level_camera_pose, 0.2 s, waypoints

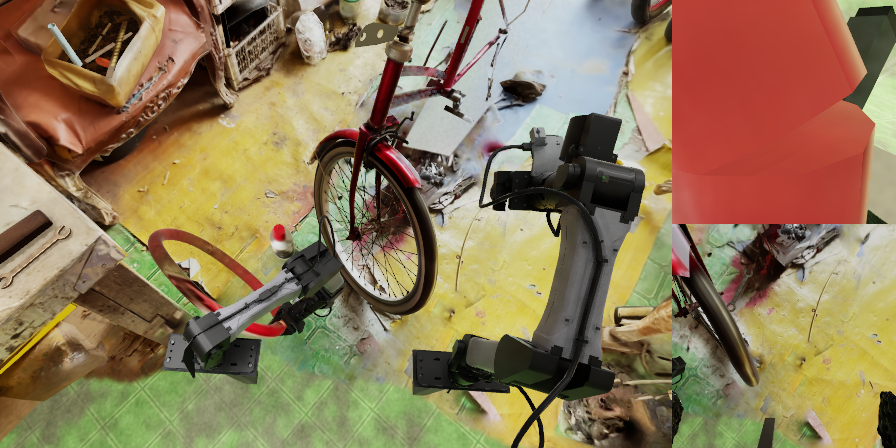R 346 626 384, 3 87 49, 100 -1 -4, 94. L -190 1244 263, -80 42 -44, 60 45 -66, 32. Camera 1424, 1 89 45, 100 -1 0
R586657346503587549600499496094 L452811316420542456560545434032

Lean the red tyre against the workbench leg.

R586656346 L448813309420535451560545434000
